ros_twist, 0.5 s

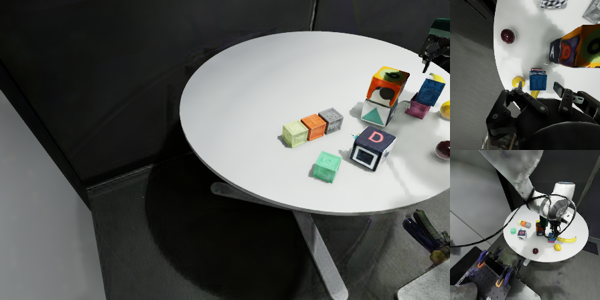R 564 -277 147, -3 0 -100, 92 38 -3, 83. Camera 149 559 649, 65 -25 -72, -43 -90 -7

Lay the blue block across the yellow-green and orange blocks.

twist: {linear: {x: 0.000, y: 0.000, z: -0.004}, angular: {x: 0.02, y: 0.00, z: 0.00}}
gripper: {position: 0.082}
